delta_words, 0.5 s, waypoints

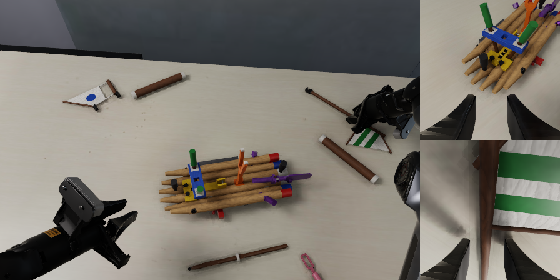R 399 716 554, -25 89 37, -67 12 -73, 29. L -158 580 225, 57 55 61, 73 0 -69, 26. Camera 734, 0 83 55, 100 0 0

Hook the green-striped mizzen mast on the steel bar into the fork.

R right 3 down 2 near 1 cw 1 close 29 L right 0 tipaway 0 open 1
